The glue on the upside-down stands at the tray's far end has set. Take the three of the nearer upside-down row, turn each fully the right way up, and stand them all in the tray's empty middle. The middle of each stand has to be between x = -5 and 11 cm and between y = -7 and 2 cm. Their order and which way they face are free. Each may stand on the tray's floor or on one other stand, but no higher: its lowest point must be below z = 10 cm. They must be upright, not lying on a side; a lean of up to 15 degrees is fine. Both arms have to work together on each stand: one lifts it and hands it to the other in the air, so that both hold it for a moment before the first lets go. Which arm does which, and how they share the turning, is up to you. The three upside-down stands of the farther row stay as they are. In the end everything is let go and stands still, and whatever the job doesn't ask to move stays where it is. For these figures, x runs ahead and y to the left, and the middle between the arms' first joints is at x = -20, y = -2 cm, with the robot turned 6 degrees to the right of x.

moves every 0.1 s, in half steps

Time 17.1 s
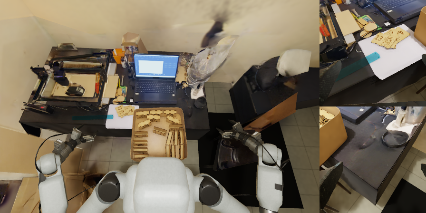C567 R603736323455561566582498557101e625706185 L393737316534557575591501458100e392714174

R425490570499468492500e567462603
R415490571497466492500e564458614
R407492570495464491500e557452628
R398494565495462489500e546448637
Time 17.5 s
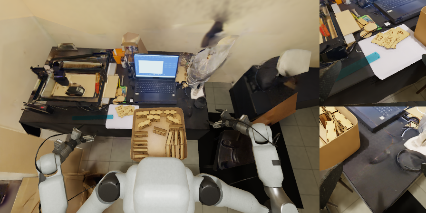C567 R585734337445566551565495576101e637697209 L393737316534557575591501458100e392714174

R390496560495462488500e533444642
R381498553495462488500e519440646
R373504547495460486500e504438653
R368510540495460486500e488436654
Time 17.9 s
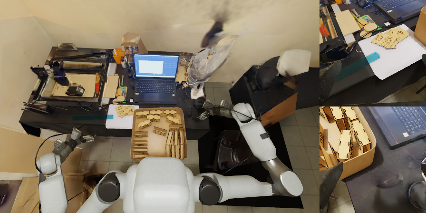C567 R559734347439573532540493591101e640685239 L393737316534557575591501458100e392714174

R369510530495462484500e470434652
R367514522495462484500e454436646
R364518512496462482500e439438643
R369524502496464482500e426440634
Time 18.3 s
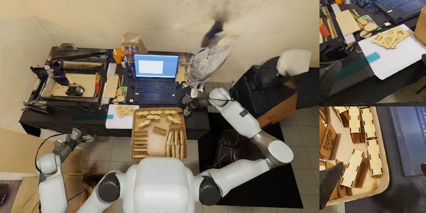C567 R531738351443581513512493599101e630672269 L393737316534557575591501458100e392714174

R370526492496464482500e414444623
R379530487496466482500e405448612
R381532479498468482500e399452599
R392534474500470482500e396458585
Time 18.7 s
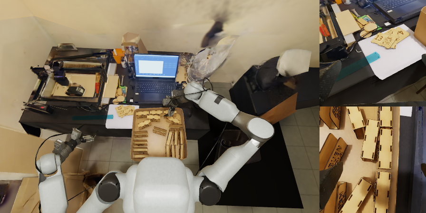C567 R506744347453588498487496599101e610661292 L393737316534557575591501458100e392714174

R398534469500472482500e395464573
R409534468499474484500e396470561
R419534466499476486500e401474549
R431532468501478486500e408478538
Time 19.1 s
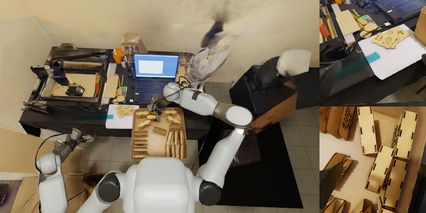C567 R487751340464593489469499595101e590656304 L393737316534557575591501458100e392714174

R440528470501482488500e419484529
R450522473501484490500e430488522
R464518479501488492500e444490515
R473514484501492494500e459492508
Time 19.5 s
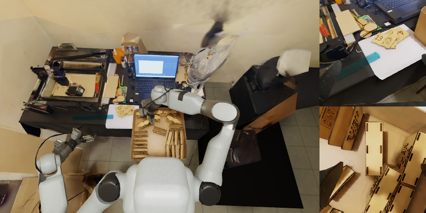C567 R478756334472595486459501591101e577653308 L393737316534557575591501458100e392714174

R485508493e477496506
R494502499e490498501
hold
hold
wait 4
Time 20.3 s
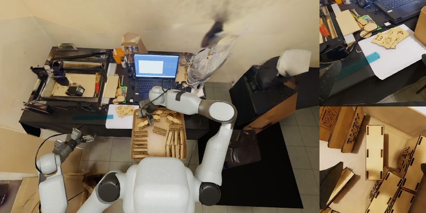C567 R476756334473595486458501591101e574653309 L393737316534557575591501458100e392714174

R496508496500498500460 L508500501498502498460
R495514491500500500460 L514500499497502494460
R493522485500500500464 L522500500495504491464e484456499
R496524482498502500483 L528502501495506489483e478442498
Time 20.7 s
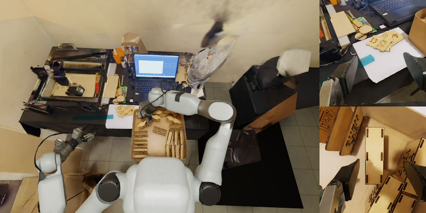C567 R475759333472595487458500591059e574654309 L397737317539556573589496455059e391710174

R496526482498502498494 L526506498493508489494
R495526484 L524504498493506489500
R497528488 L526504498493506489500e481454506
R501530492 L528504499493506487500e479442506
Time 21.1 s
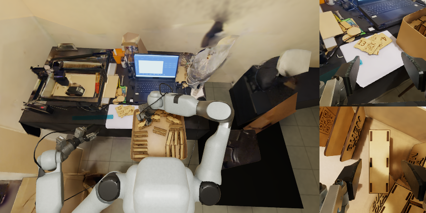C567 R474764331473595487459501591056e573656310 L403737316548555569586486451056e387703176

R501532494 L524508498493506489500
R500530496e492506503 L524504498493506489500
R500530496e492504503 L528502499493508489500e481458514
R502528498 L528502501493506489500e478448516
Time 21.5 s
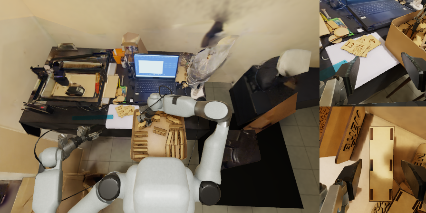C567 R474769330473595487459501591056e571658311 L409737316555553564582477448056e383696178

R502522498 L524506498493506489500
R502518498 L526504498495506489500
R500510498500502500464 L526502500495506488500e482468520
R500506498500502500464 L528502499493508487500e480462522
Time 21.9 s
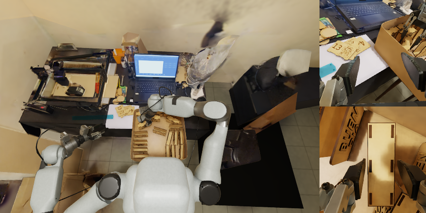C567 R474772330473595487459501591037e571659312 L415737316563550559577468445056e380691182

R502502496500500500474 L526506498491506489500
R502502498500500500491 L526502500493506489500
R502502498498500500491 L528504499493506489500
R502502498498500500491 L528504499493506487500
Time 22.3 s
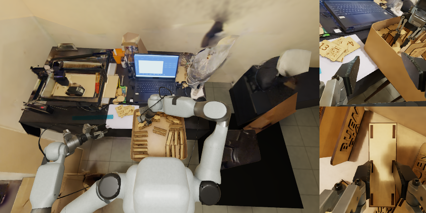C567 R474772330473595487459501591029e571659312 L421737316569548554572459444056e377688186

R500484498 L530492499493508487500e486484523
R500466500 L530482501493508487500e486482521
R498440502 L536472499495506489500
R500424504 L542462500495506489500
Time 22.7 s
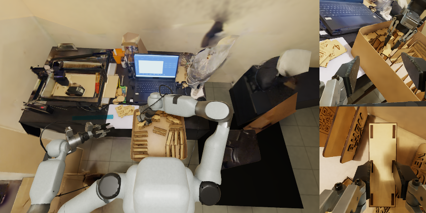C567 R474765329473595486459502591029e572655310 L427732316576543549565450443056e375686189

R498414504 L548454498495508489500
R497410506 L548452500495508489500
R497424506 L540458502497506492500e491484515
R497438508 L532466501499504494500e493480513
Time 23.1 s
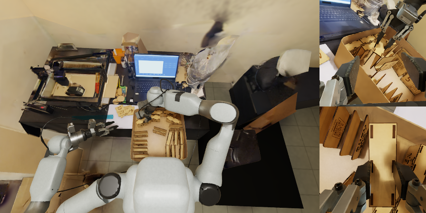C567 R474749329473595486459502591029e573647306 L436723317581539544559444442056e373686192

R500466504e497470484 L516486499
R499484506e495480489 L506498499
R502498504
hold
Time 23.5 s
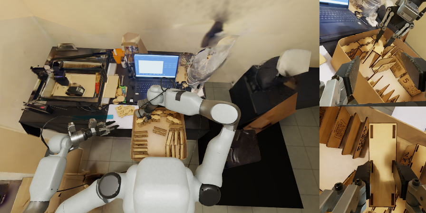C567 R474746330473595486460502591029e574645304 L437722317581539544558443442056e373684193

hold
R498498502
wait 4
R504496496495504506490 L508502499498502498500
R509492493491510511490 L518504500496504496500
R515492493484518517490 L524508500495506491500
R515492489478520520490 L526510498495506489500
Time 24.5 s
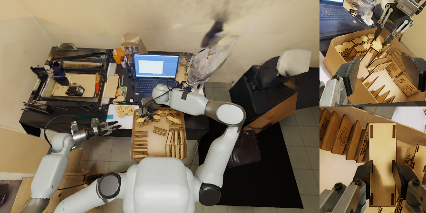C567 R476744329463591481467506594029e581647303 L441723316584536540554439441056e371684196

R517494490476522522490e559522487 L524508500495504488500
R515494491478522522490e556518483 L522508500495504488500
R521496492478522520490 L522510500495506489500
R519494490478522522490 L524510502495506489500
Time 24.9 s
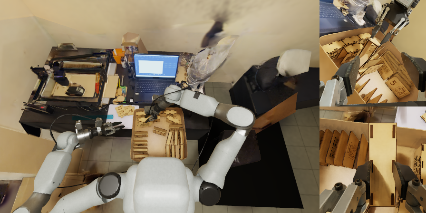C567 R479742327445580475481517597029e593653301 L446724316589531535546433442056e369684201

R519496488478522522490 L524508502495506488500
R517494488476522522490 L522508500493506487500
R517494488476520522490e550532476 L522510502493504489500
R517496490478520522490e549532474 L522510502495504489500
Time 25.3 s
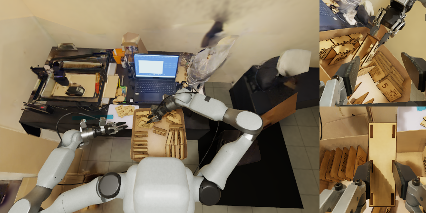C567 R482740326429565473492531595029e605661296 L452726316592524530538427443056e366685207

R519496490478522520490 L522510502495506489500e491514527
R517496488476522522490 L522510502495506489500e491516529
R515494485476522522490 L524506502495506488500
R517496488476522522490 L524506502495504488500
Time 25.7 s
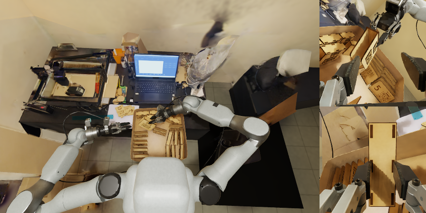C567 R485738324416548476501546589029e615669290 L457727316595518525529422444056e364686213

R517494488478520522490 L522510502495504489500
R517496488478522522490 L522510500495506489500
R517494488476522522490 L522510502495506489500
R517494486476520522490 L522510502495504489500
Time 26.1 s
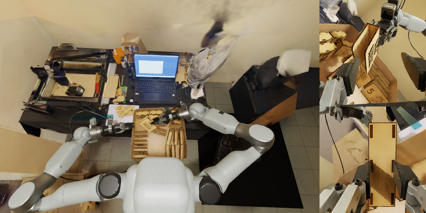C567 R488736323406530484506560580029e623676282 L463729316597511520521419446056e363687221

R515494487476520522490 L522510502493504489500
R515494485476522522490 L524512500493506487500
R517496486476522522490 L522512502495506488500
R517494486476520522490 L522512502495506489500
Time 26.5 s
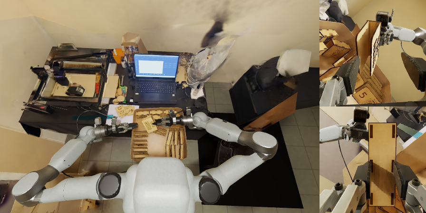C567 R492734321401513496507573568029e629683274 L468730316599503516511415448056e362687229

R515494487478520522490 L522510502495504489500
R513494487478520520490 L520510502495504491500
R509498487485512513490 L512510501496504496500
R507496489487510513490 L510504503497502494500
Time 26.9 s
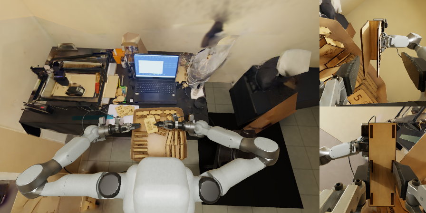C567 R494733320400500508505582557029e633687268 L472731316599498512504413451056e362688237

R509490493485514515490 L514502503497502492500
R507494489485514513490 L514504501497504494500
R497488490487512513490 L514496501497504494500
R487484491487510513490 L516490503497502494500
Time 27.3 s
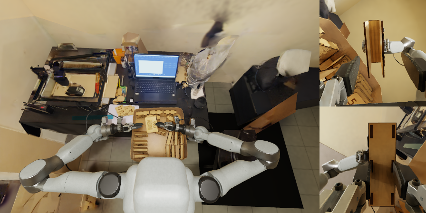C567 R494730319402492518502587549029e634689266 L475730317599493510499412453056e362688242

R481484490491506507490 L516488503
R479484490e492490517 L516488501
R481482492e492486519 L514484501
R482486494 L514484501
